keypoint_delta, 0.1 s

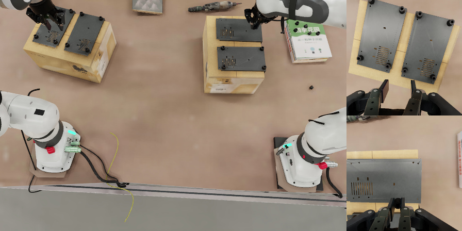R 351 964 734, -3 100 1, 100 3 -1, 15. L -452 911 681, 0 100 0, 100 0 -3, 44. Camera 1205, 1 94 33, 100 -1 0

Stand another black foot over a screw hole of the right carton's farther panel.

R452498501523502496493499495 L500500500496500500505500500
